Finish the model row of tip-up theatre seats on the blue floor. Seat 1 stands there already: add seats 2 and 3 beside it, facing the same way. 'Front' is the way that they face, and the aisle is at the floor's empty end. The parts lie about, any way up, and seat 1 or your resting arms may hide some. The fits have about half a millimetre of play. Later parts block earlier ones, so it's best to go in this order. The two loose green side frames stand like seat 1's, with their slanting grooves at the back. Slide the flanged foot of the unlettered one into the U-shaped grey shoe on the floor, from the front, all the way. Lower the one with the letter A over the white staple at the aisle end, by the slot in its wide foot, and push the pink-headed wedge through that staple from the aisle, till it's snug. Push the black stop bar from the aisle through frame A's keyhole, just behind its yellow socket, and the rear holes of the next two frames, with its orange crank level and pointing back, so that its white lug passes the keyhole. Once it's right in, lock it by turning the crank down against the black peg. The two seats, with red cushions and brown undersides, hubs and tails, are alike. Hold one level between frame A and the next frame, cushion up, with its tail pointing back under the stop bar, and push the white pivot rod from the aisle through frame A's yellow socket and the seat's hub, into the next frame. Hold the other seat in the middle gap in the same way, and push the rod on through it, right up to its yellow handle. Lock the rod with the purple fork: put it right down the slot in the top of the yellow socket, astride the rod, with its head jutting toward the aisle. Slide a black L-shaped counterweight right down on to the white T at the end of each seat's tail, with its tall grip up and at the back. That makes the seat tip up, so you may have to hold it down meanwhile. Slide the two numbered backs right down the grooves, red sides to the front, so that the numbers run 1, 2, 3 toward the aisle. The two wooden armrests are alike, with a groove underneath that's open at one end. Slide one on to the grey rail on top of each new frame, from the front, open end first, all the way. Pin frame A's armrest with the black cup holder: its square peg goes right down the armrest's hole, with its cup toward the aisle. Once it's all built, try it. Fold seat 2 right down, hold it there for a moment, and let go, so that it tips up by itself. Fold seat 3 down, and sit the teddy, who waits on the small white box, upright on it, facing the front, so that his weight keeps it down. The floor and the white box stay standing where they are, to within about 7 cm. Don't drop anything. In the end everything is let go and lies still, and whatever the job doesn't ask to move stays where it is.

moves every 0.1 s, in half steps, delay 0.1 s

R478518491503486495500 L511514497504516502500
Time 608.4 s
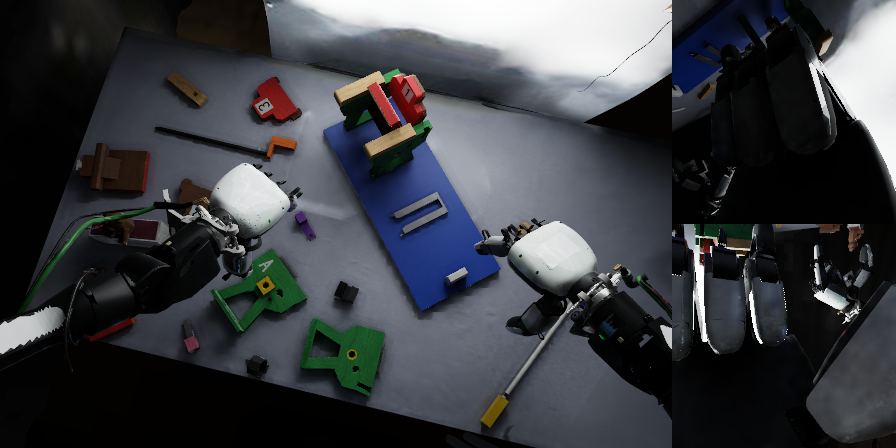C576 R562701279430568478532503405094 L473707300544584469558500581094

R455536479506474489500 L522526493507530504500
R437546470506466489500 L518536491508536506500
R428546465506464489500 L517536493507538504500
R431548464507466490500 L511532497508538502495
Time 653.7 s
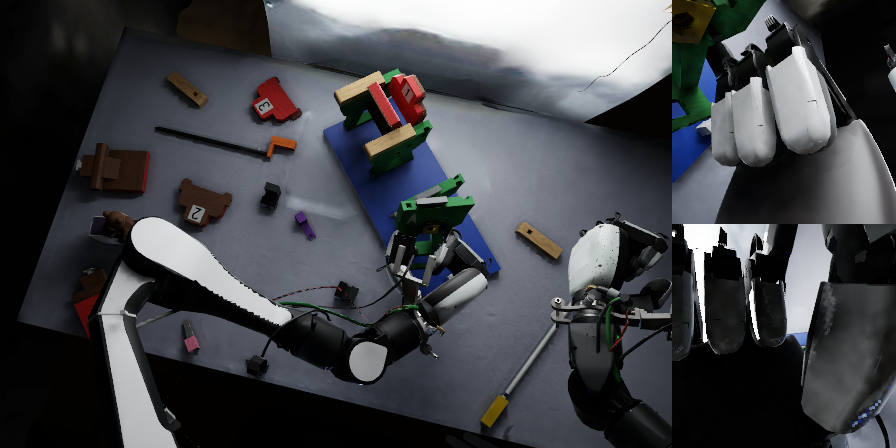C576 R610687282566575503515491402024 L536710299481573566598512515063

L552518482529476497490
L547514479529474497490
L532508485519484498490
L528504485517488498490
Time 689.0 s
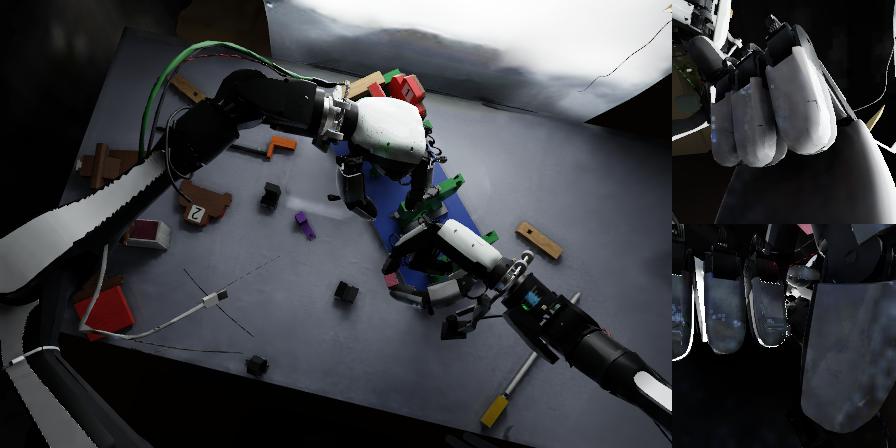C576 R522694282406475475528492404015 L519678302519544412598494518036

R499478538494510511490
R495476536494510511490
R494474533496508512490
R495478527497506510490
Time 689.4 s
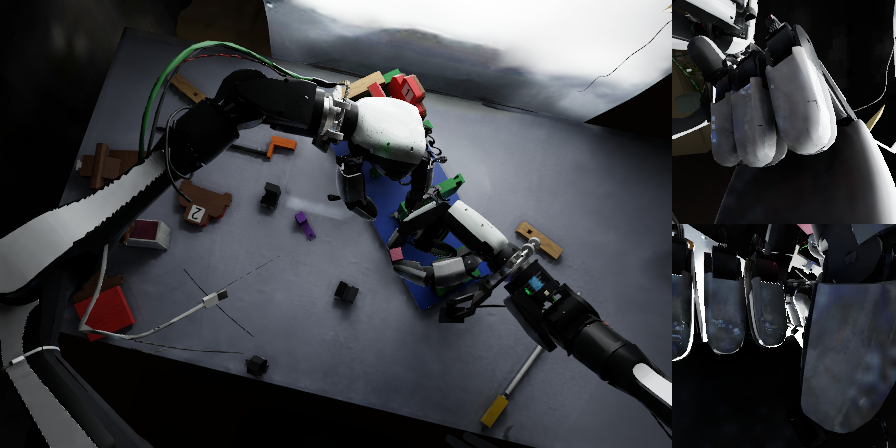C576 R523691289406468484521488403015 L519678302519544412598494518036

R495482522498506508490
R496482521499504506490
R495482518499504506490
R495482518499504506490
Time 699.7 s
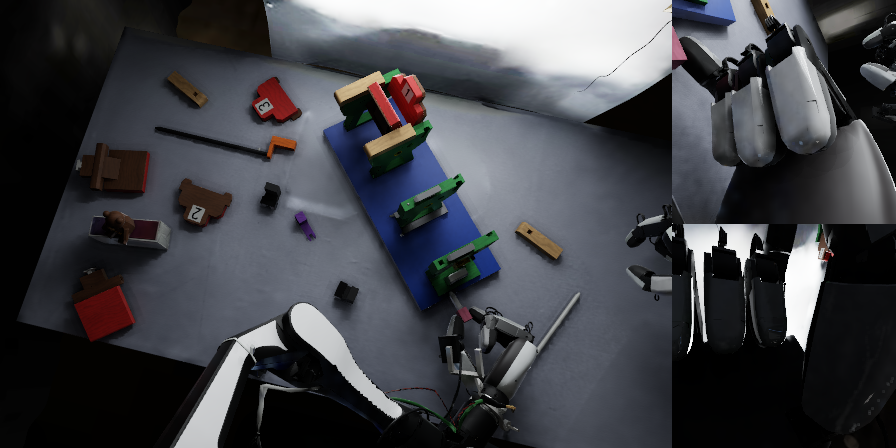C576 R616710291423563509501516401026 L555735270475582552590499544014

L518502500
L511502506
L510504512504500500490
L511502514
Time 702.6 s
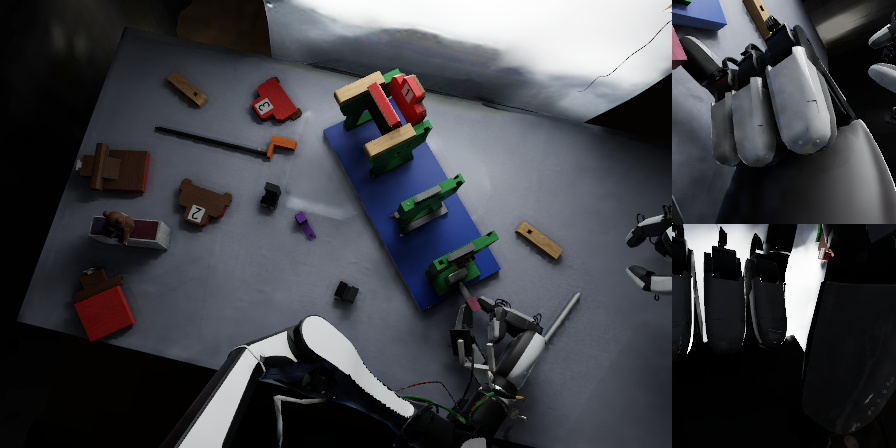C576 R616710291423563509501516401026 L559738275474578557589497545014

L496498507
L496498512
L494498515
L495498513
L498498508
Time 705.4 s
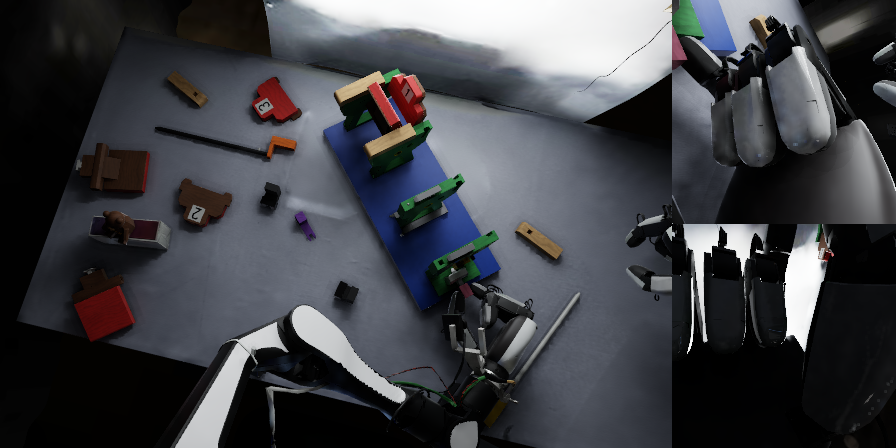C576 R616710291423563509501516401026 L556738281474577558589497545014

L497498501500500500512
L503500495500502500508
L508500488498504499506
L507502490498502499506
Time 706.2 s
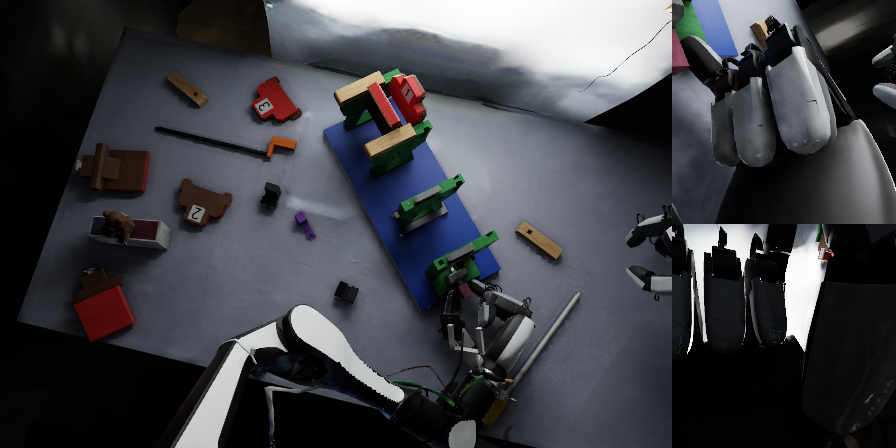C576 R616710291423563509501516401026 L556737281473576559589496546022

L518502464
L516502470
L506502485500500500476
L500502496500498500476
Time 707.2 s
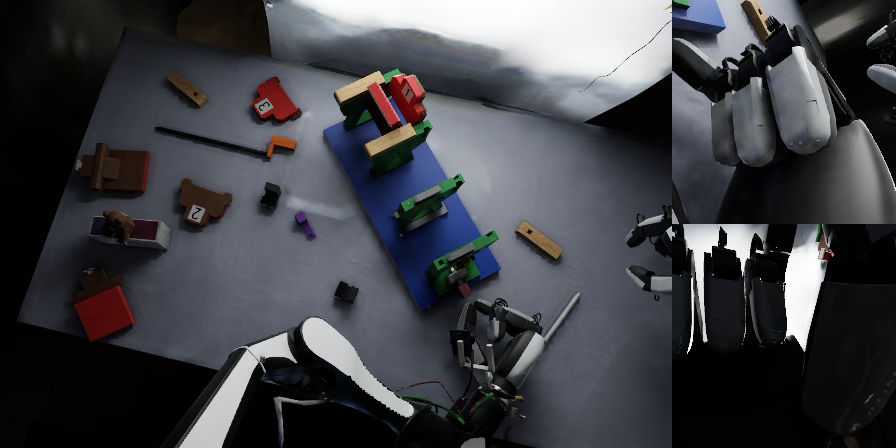C576 R616710291423563509501516401026 L559737276474577559589496545000

L491500518
L494500515
L496498512
L494498515
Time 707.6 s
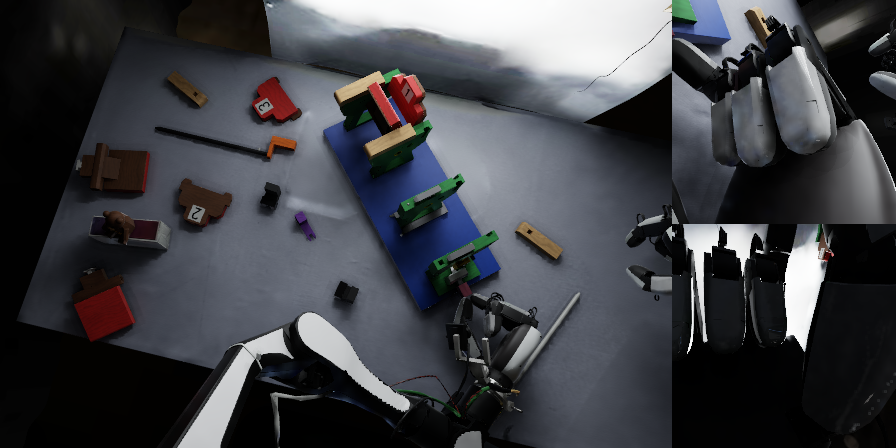C576 R616710291423563509501516401026 L558737278474577559589496545000

L493498517
L494500515
L493500514
L493500514
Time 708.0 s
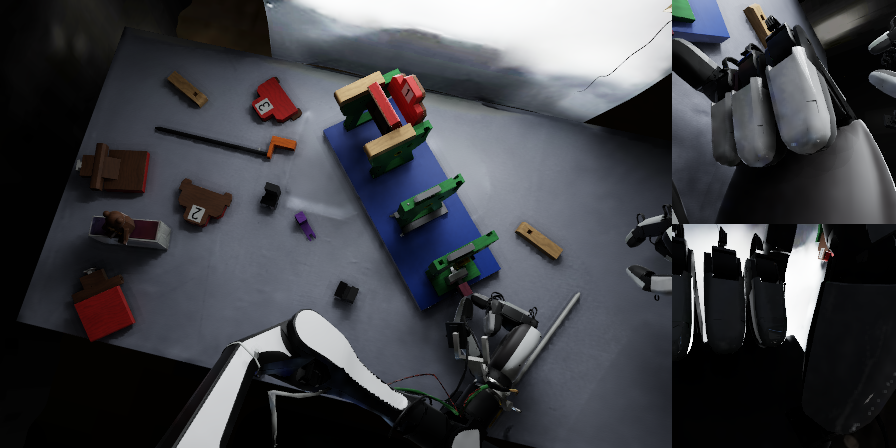C576 R616710291423563509501516401026 L558738278475577558590496543000

L493500514
L493500514
L493500514
L494500512
L494500512
L494500512
L494500511
L494500511
L494500511
L494500511
L494500511
L494500511
L494498511
L494498511
L505488487
L518478462
L489468465501502498514
L463464467495510493506
L466474474494510495500
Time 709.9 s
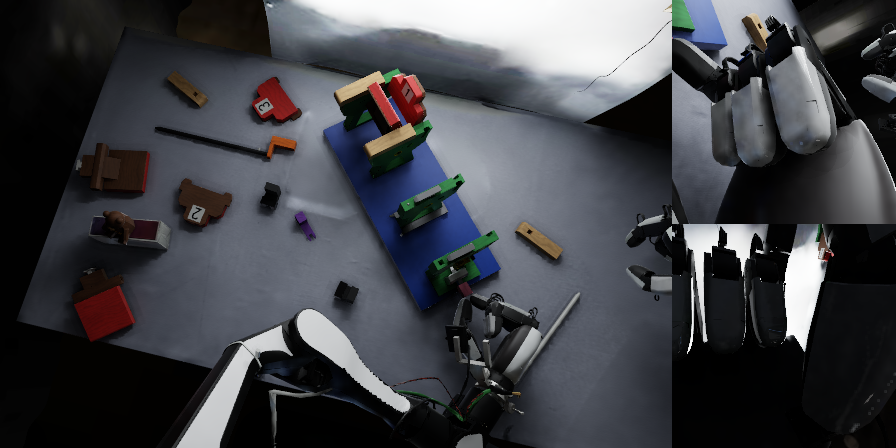C576 R616710291423563509501516401026 L556733277474577559589495545001

L455490488492510494506
L446496495492512494506
L436500498490512493505
L460500495493508496505
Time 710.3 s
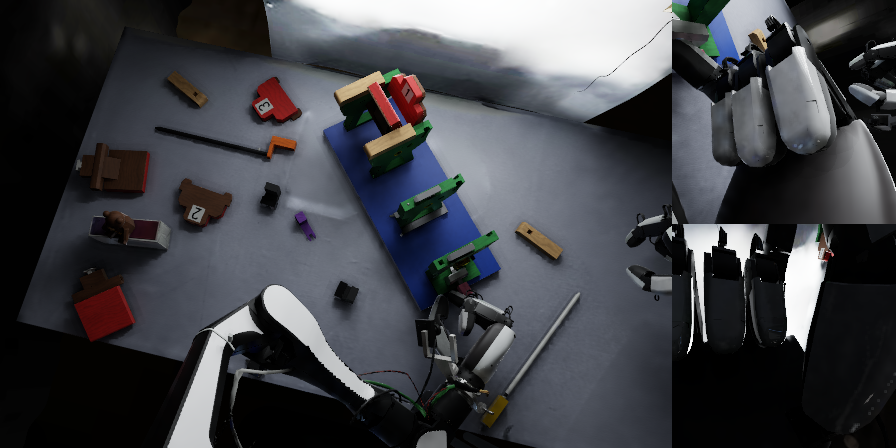C576 R616710291423563509501516401026 L545731278479579558591493542001

L461496498495508497506
L456494498493510492506
L442494504493510492506
L457500500495508497506
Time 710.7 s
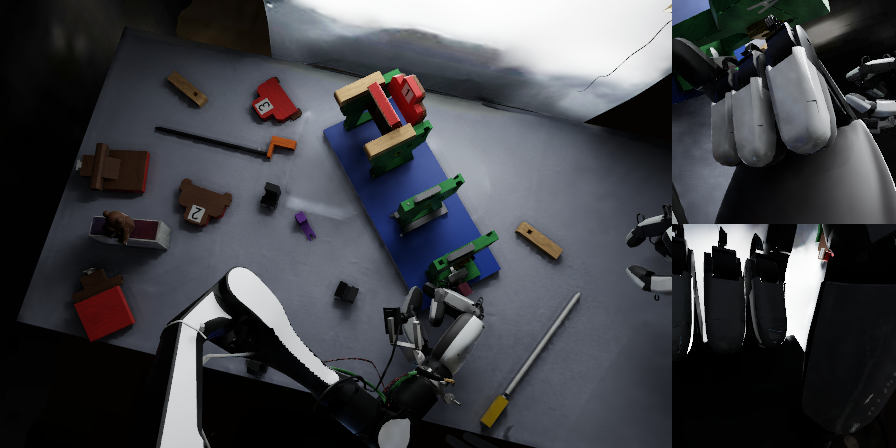C576 R616710291423563509501516401026 L534730282484581556591491539002

L462494508497506496508
L462488512498506490508
L452486523498504490507
L465494511497502496506
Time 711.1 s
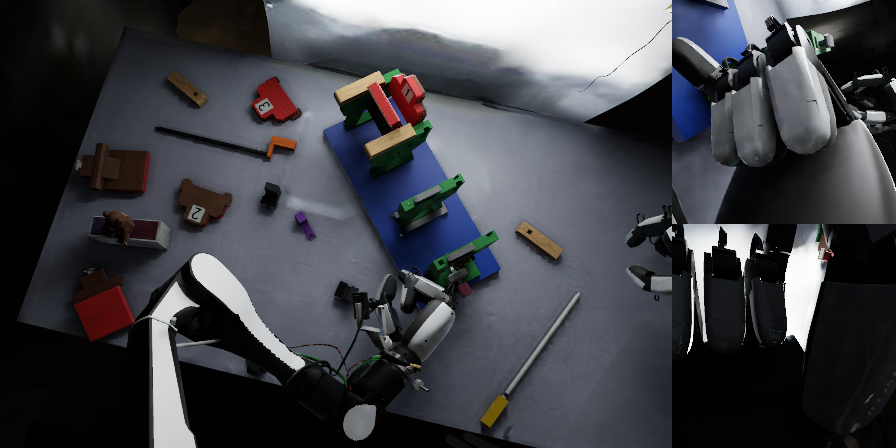C576 R616710291423563509501516401026 L524729288488582556591487538005

L471496517500500496510
L472496524499498488509
L460498538500496491508
L472500524502496496506
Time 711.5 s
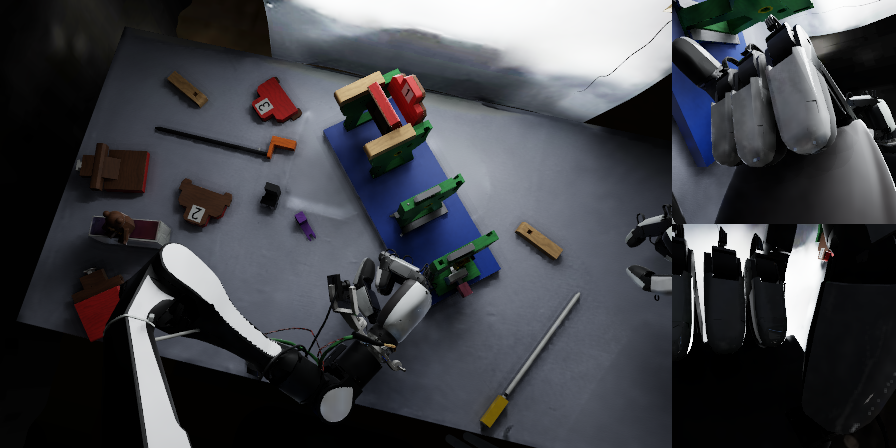C576 R616710291423563509501516401026 L516728295491582556589482541009

L474502525500494496510
L474508529496494491509
L465508542497490492508
L477506527499494497506
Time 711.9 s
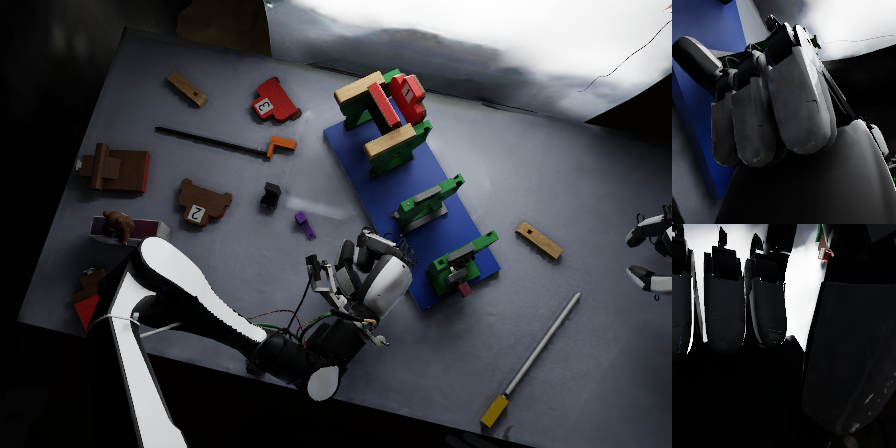C576 R616710291423563509501516401026 L509728304491582556585478547013

L480506526496492495510
L478508534491490491509
L472506546491488491508
L484500530496492495506
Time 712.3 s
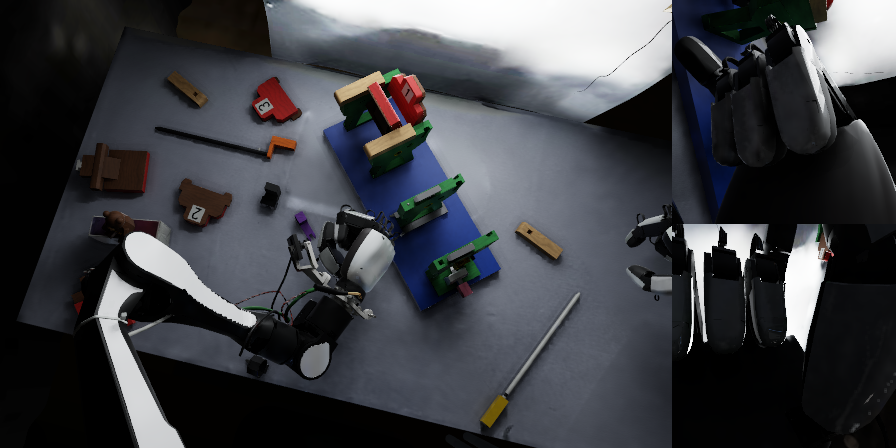C576 R616710291423563509501516401026 L501729313489584553580476555018

L484500527494492495510
L481504533489492490509
L472502546489488490508
L480500530494492495506
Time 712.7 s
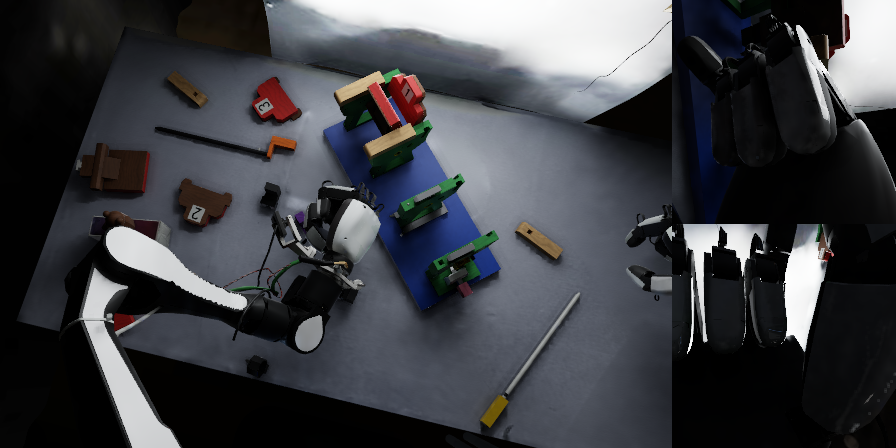C576 R616710291423563509501516401026 L495729322489587548573475563022

L483498529492492494508
L480504530486490488508
L472500542486486488507
L459496549486482488506
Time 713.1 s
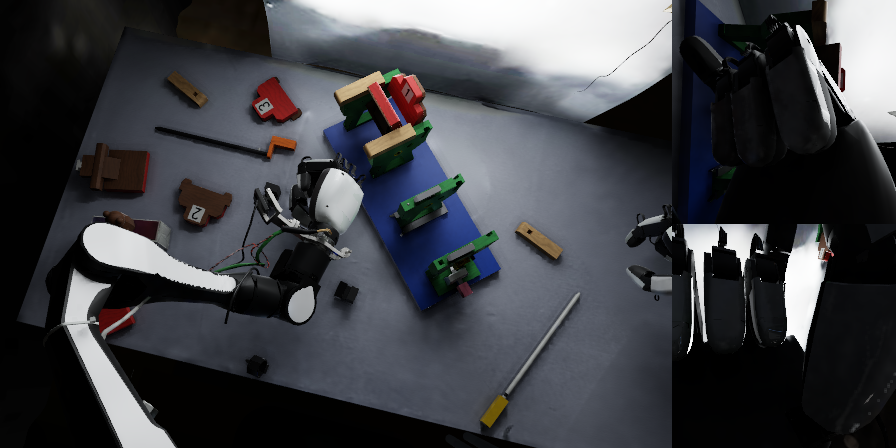C576 R616710291423563509501516401026 L487728331490591541565475572026

L459496544482482486505
L474498529485488490505
L474504525482484491505
L471512521477482488505
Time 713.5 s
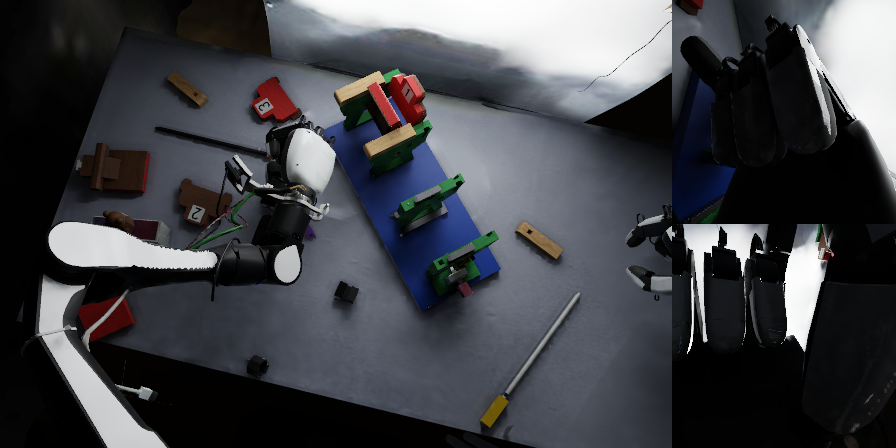C576 R616710291423563509501516401026 L477727340492595531551477583027

L487512511485490490500
L485512508487490491500
L485520499482488491500
L488520498482490491500
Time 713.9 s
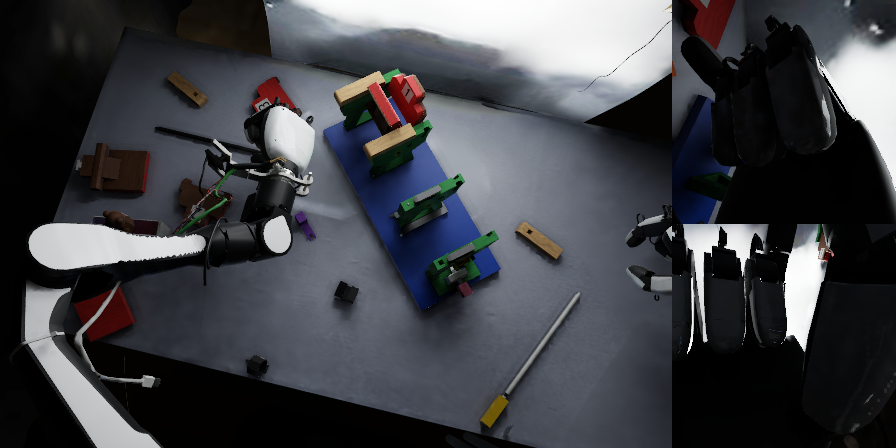C576 R616710291423563509501516401026 L469728344496598519539484591027

L501512498489496494500
L505512496491498495500
L505518491489498494500
L506520489489498494500
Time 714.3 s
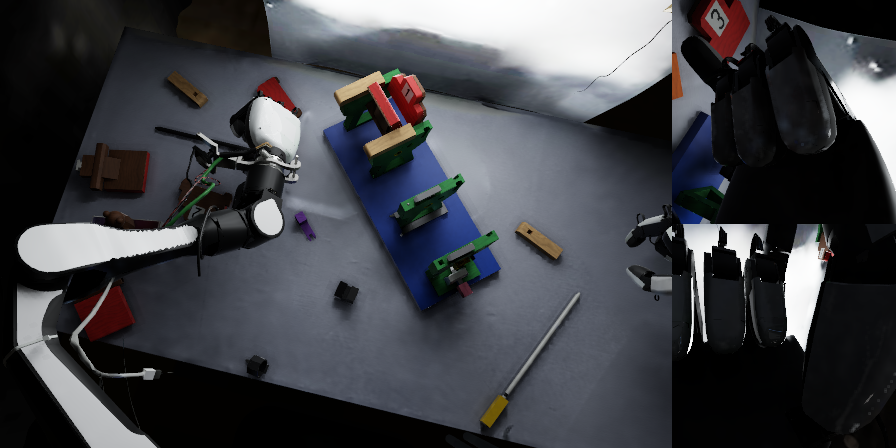C576 R616710291423563509501516401026 L465729346499599512531489594027

L506516492491498495500
L507514490491500495500
L507516490491500495500
L507516490491498495500
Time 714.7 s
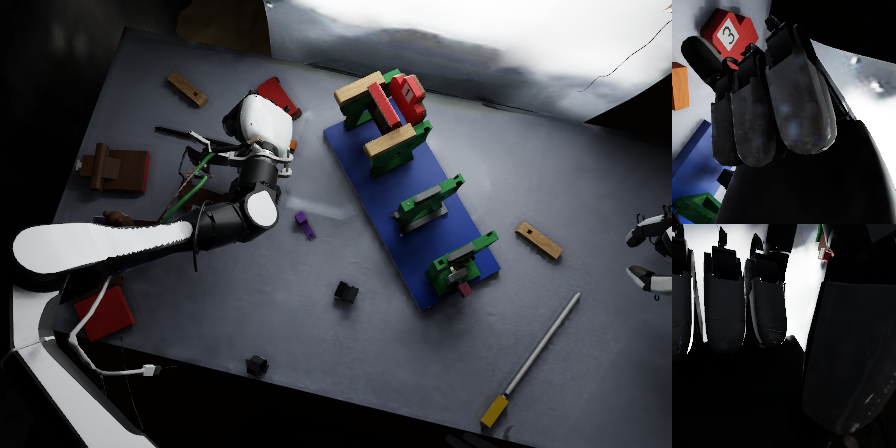C576 R616710291423563509501516401026 L462731346501600508527493596027

L512514490493500496500
L519512490495504497500
L523512490496506498500
L523512490496506498500
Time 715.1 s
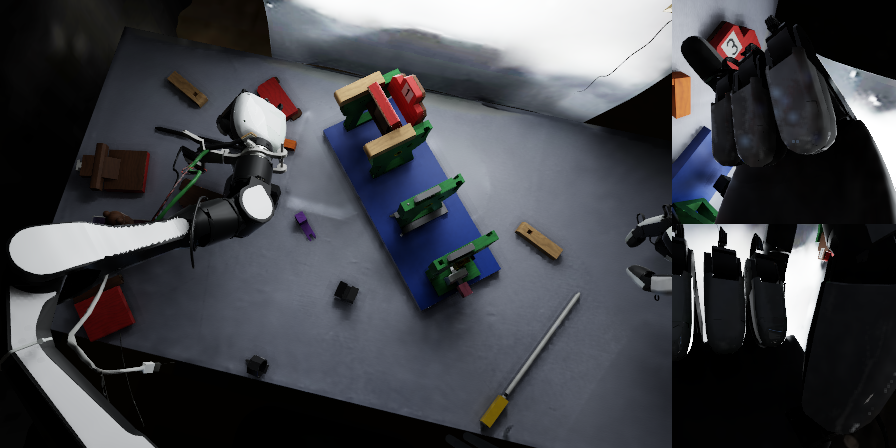C576 R616710291423563509501516401026 L460731346502600505524494597027

L524512488496506500500
L524512488496506500500
L521510490
L513506493
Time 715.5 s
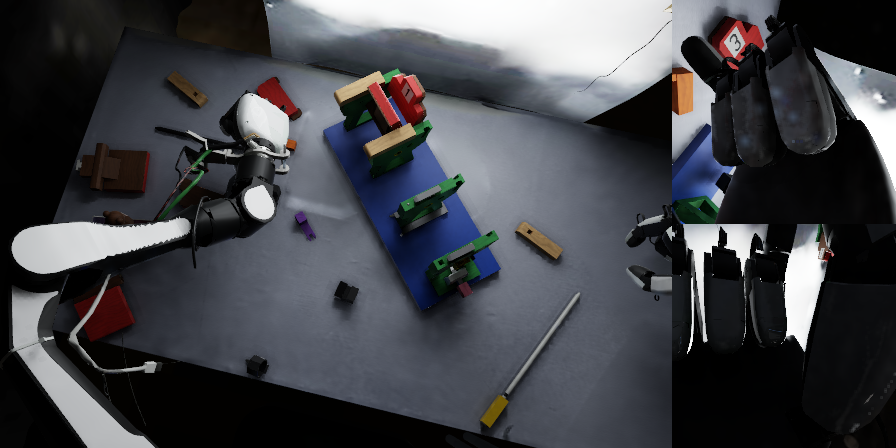C576 R616710291423563509501516401026 L461732345502600504525495597027

L505502496
hold
hold
hold
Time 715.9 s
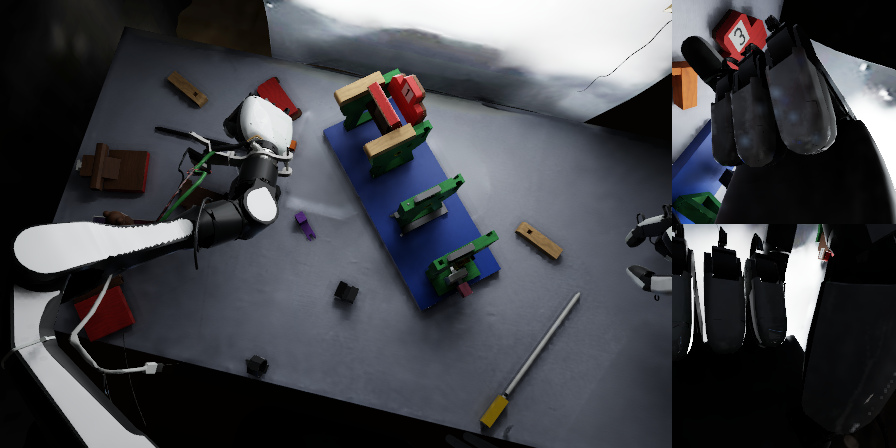C576 R616710291423563509501516401026 L462733345503600503526496597027

hold
L527508514
L551516528
L552516525
L547516522
L538516522503500499500
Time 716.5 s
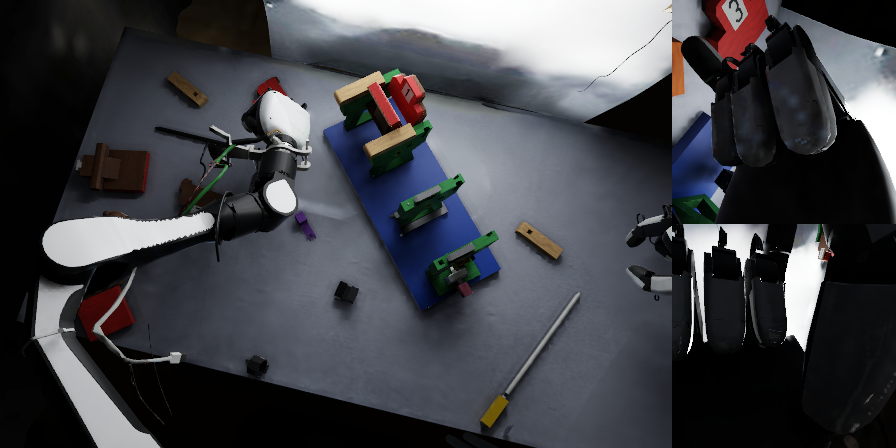C576 R616710291423563509501516401026 L470735348503600503527497596027

L535512525
L527510518
L517514511
L505518507
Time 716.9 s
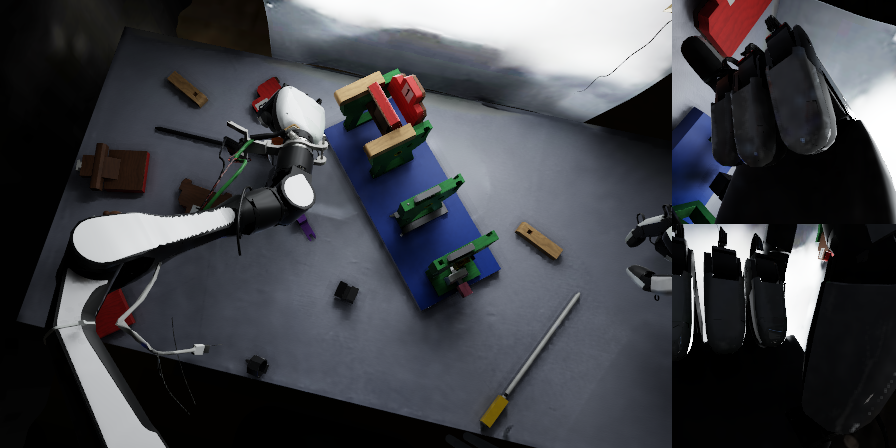C576 R616710291423563509501516401026 L476737352503600504526495596027

L500520504
L497520501
L499518502
L499514502
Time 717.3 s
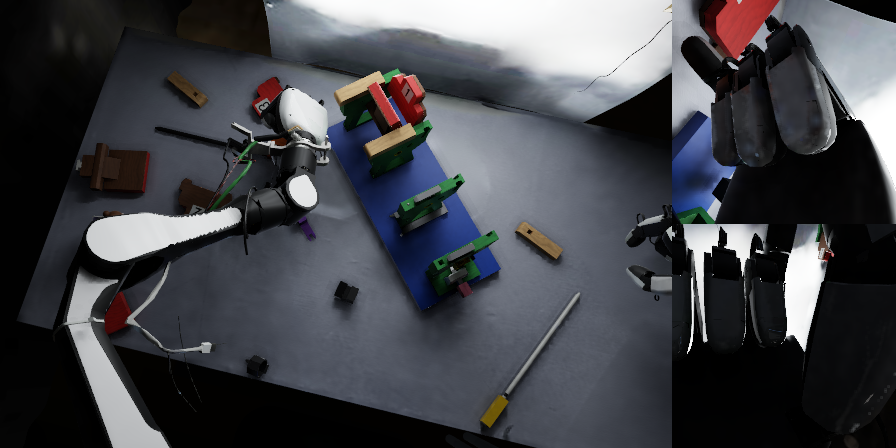C576 R616710291423563509501516401026 L477740352503600504526495596027

L499512502499500502496
L497512501
L497508501500500500472
L496506500500500500474
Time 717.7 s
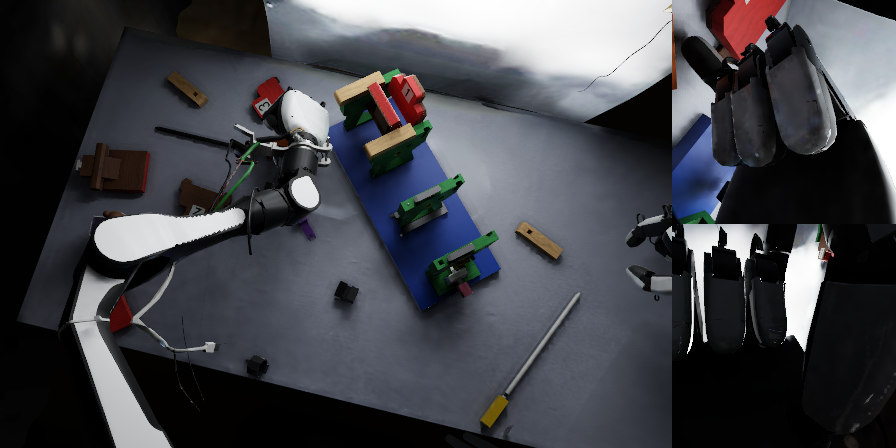C576 R616710291423563509501516401026 L477742352503600504526495596022

L495502502500500500485
L496502500500500500489
L497502501500500500489
L497504501500500500489
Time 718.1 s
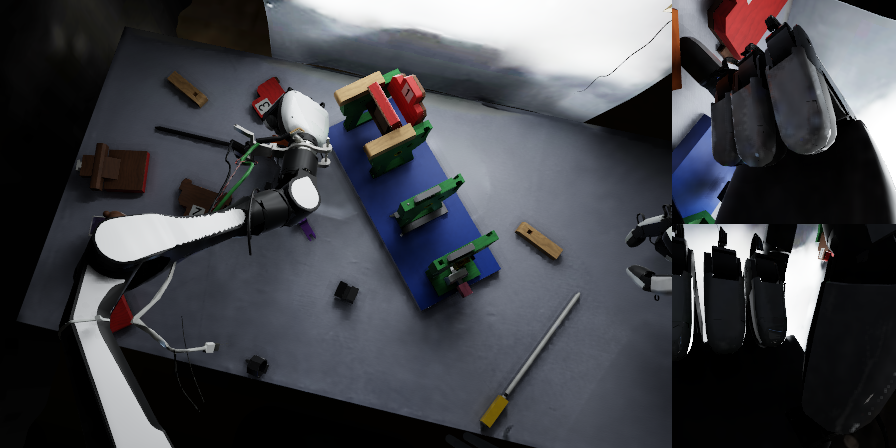C576 R616710291423563509501516401026 L477743352503600504526495596015

L497502501
hold
hold
hold
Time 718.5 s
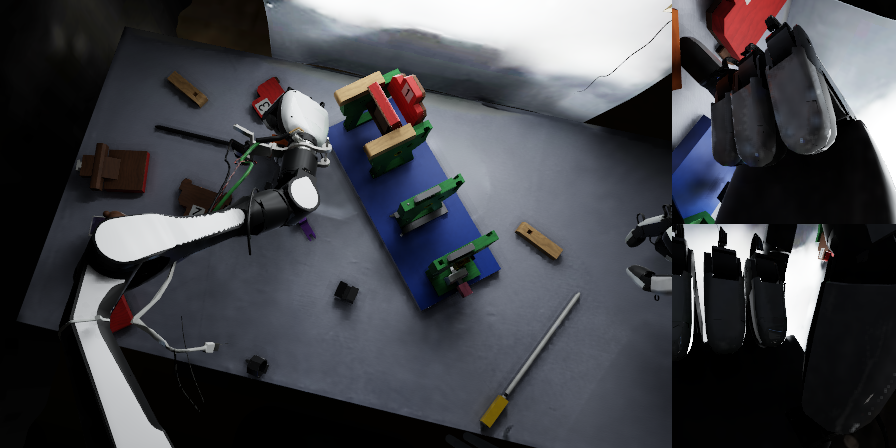C576 R616710291423563509501516401026 L477743353503600505527495596015

L498474499
L498446499
L506416485
L511398470506500497490
L527402448505502494490
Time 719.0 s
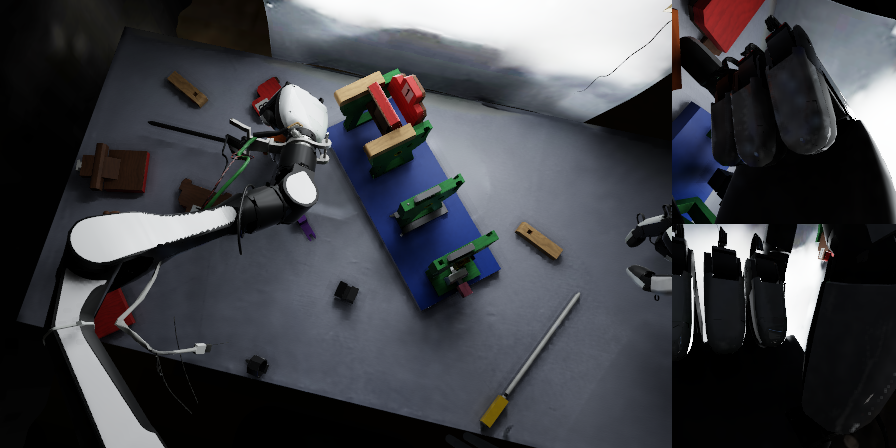C576 R616710291423563509501516401026 L477733350502600504527496596015

L540408435505506494490
L563418431505510496490
L582428430502512496490
L583444439502510496490
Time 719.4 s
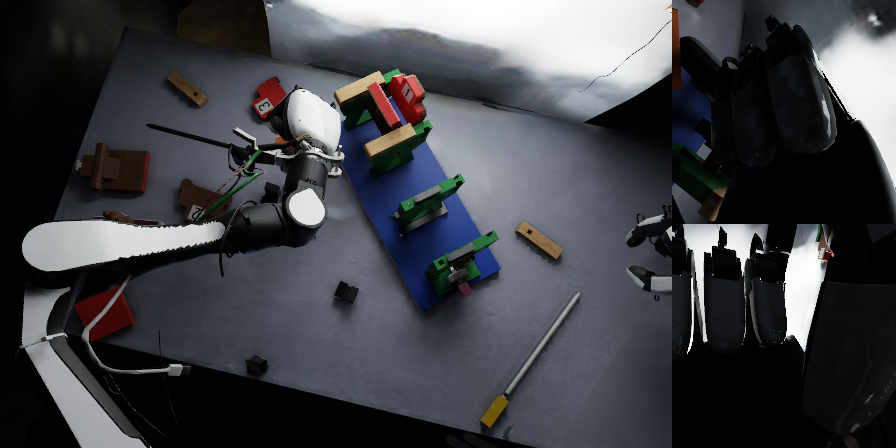C576 R616710291423563509501516401026 L484716339503600507529493595015

L576456449502510496490
L566464455501510498490
L543476473503506499490
L543476473503506499490
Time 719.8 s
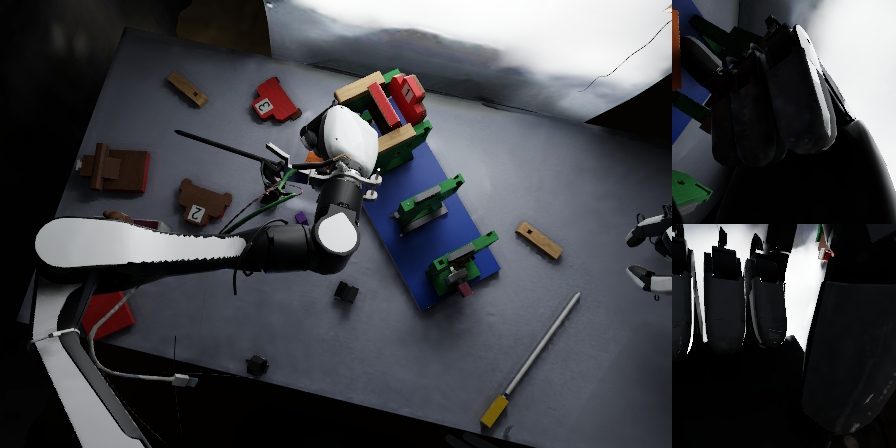C576 R616710291423563509501516401026 L497709330505600507535492593015

L552474464502508501490
L564468459503510499490
L551478470501508498490
L549482467500508500490
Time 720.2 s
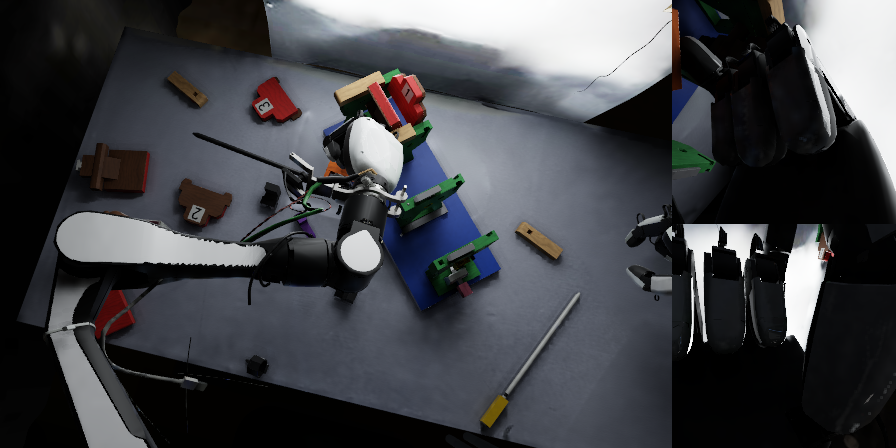C576 R616710291423563509501516401026 L505705324504600507540492591015

L551480463500508500490
L563476456500510500490
L549482467501508498490
L547484466503508499490
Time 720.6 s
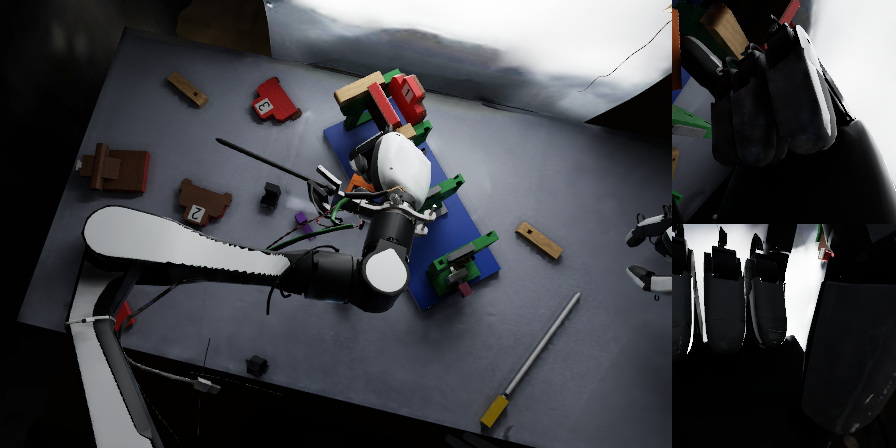C576 R616710291423563509501516401026 L514703317503600506544493589015

L550484460502508501490
L563482452502512501490
L547484466501510498490
L545488465500510500490
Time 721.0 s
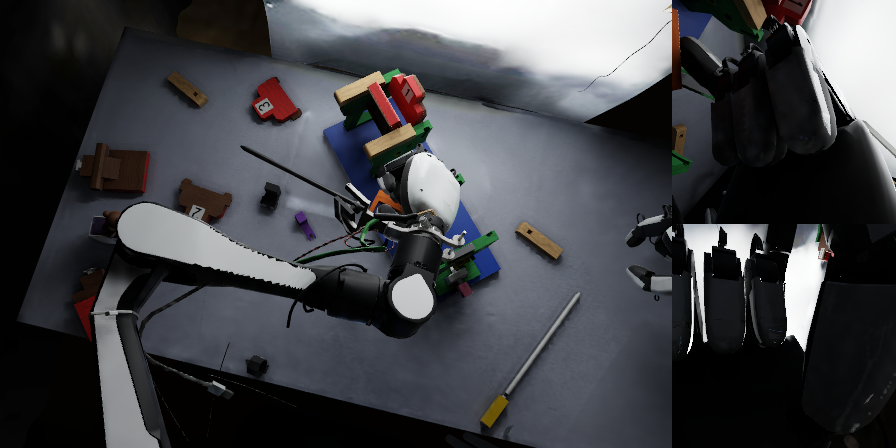C576 R616710291423563509501516401026 L523701310503600506549493587015

L547490461502508501490
L562490451502512501490
L545492465500510500490
L543492466501508498490
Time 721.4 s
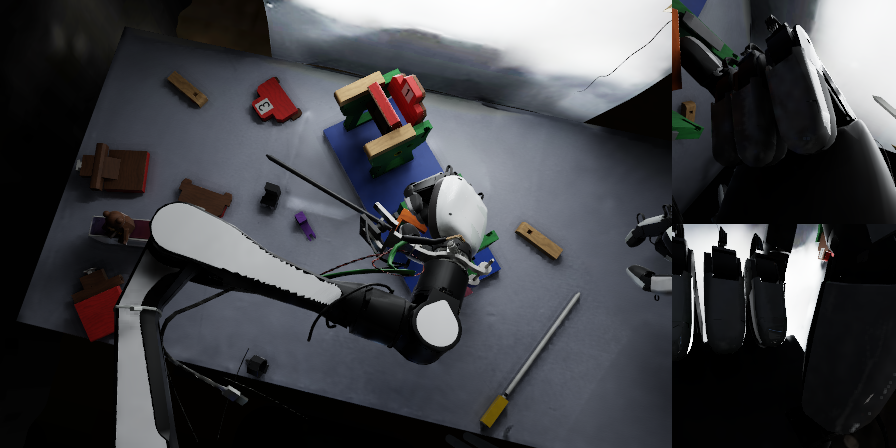C576 R616710291423563509501516401026 L532700302502600506555494583015

L544492462502508501490
L559494447502512501490
L544494462503510499490
L543496461502510501490
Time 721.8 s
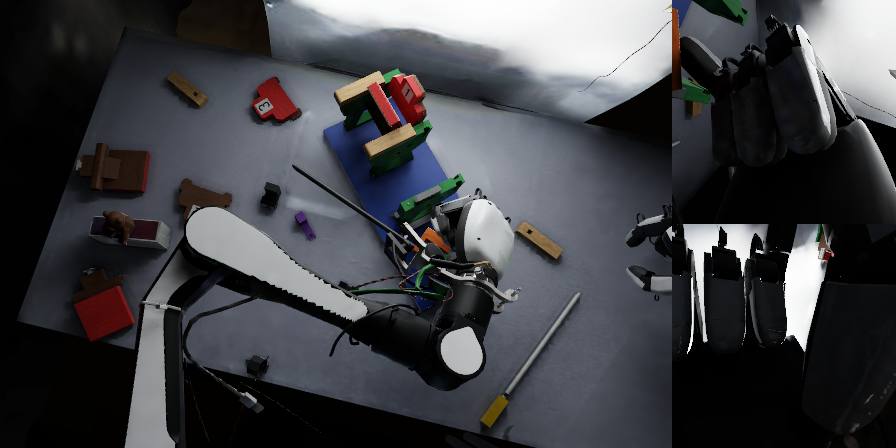C576 R616710291423563509501516401026 L540700294502600505560494580015

L544496459504508502490
L555498445502512501490
L539498459500510500490
L539498459502510501490
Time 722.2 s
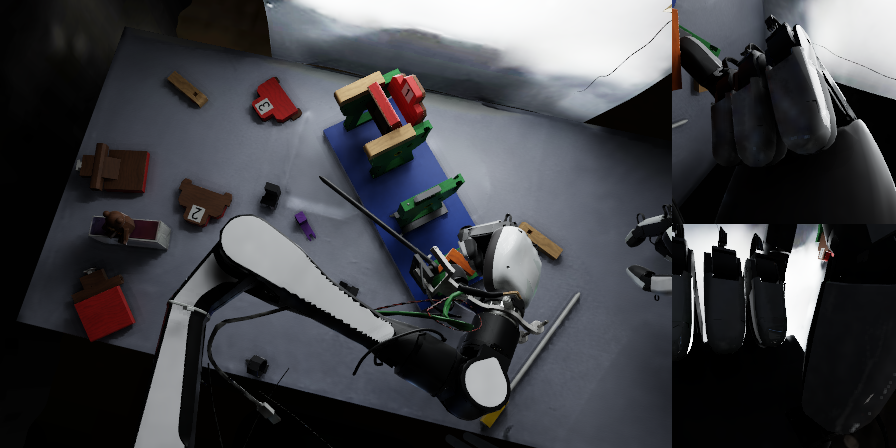C576 R616710291423563509501516401026 L548700286502600506565494576015

L543498457504508502490
L553500442502512501490
L538498457500510500490
L536498460503510499490
